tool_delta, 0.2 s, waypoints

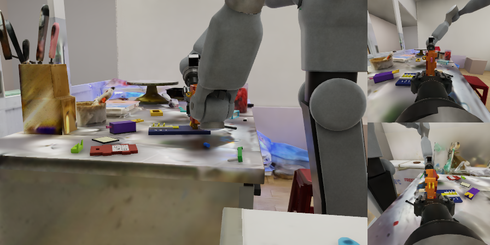R 44 157 1204, 3 44 -90, -100 2 -2, 37. L 48 158 1096, -7 18 98, 100 0 7, 36. Camera 236, 0 18 98, 100 0 0

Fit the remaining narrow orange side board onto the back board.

R499503499506499495463 L500500500500500500464
